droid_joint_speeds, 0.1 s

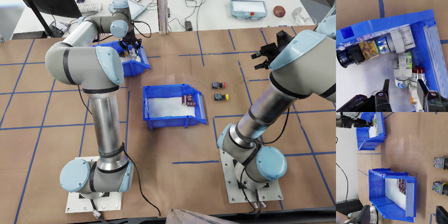R joints 45 -77 97 -59 -52 -63, 471 -419 257, 0 87 -50, 0 -50 -87, 87. L joints -93 -132 -68 -71 90 -1, 743 203 104, 0 0 -100, -3 -100 0, 39. Camera -127 18 952, 46 -1 -89, -6 -100 -2

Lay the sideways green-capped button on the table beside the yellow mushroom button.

[0.00, 0.00, 0.00, 0.00, 0.00, 0.00, 0.00, -0.01, -0.09, 0.12, -0.03, 0.00, -0.02, 0.55]
